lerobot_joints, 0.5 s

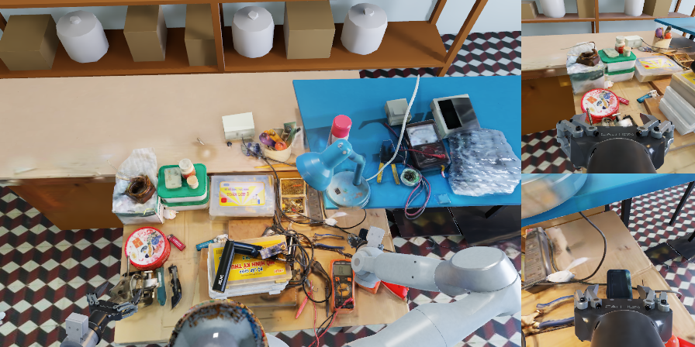R joints -137 -28 53 105 131 20 32, 454 -441 55, 53 -24 -81, -41 -91 0, 74. L joints 134 -52 -69 -135 -46 16 10, 293 324 200, 78 -22 -59, -26 -97 3, 101. Camera -7 -47 1363, 49 -3 -87, -5 -100 1
{"right_j1.pos": -136.7, "right_j2.pos": -27.8, "right_j3.pos": 52.8, "right_j4.pos": 104.5, "right_j5.pos": 130.7, "right_j6.pos": 20.0, "right_j7.pos": 32.3, "right_grip.pos": 73, "left_j1.pos": 134.4, "left_j2.pos": -52.4, "left_j3.pos": -69.1, "left_j4.pos": -135.4, "left_j5.pos": -46.1, "left_j6.pos": 15.9, "left_j7.pos": 9.5, "left_grip.pos": 100}

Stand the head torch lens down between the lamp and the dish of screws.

{"right_j1.pos": -136.7, "right_j2.pos": -27.8, "right_j3.pos": 52.8, "right_j4.pos": 104.5, "right_j5.pos": 130.7, "right_j6.pos": 20.0, "right_j7.pos": 32.3, "right_grip.pos": 21, "left_j1.pos": 134.4, "left_j2.pos": -52.4, "left_j3.pos": -69.1, "left_j4.pos": -135.4, "left_j5.pos": -46.1, "left_j6.pos": 15.9, "left_j7.pos": 9.5, "left_grip.pos": 100}
